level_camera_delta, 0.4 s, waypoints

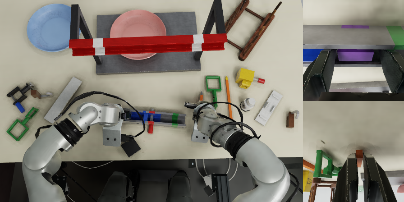R 158 814 225, 7 87 49, -99 0 13, 8. L -104 802 191, 2 97 24, -100 0 8, 52. Camera 830, 0 96 28, 100 0 0

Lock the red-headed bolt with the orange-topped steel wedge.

R483471507498515516492 L500500500500500500501
